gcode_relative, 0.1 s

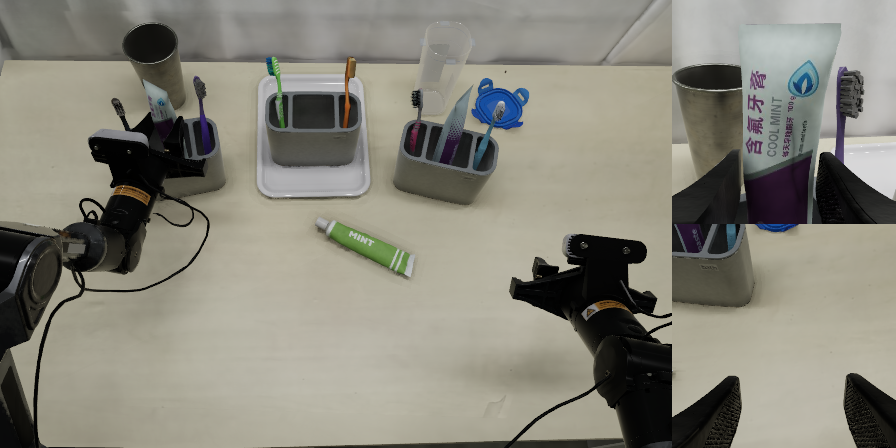R 270 -326 195, 71 -6 -70, -9 -100 0, 55. L 499 225 145, 98 -14 -12, -14 -99 5, 37. Camera 0 -8 879, 43 -3 -90, 2 -100 5

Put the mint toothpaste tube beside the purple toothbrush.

T1 G91 G1 X0.0 Y0.0 Z0.0 A0.0 B0.0 C0.0 S56.4
T2 G91 G1 X-0.8 Y0.4 Z-0.4 A-0.1 B0.1 C-0.3 S57.4
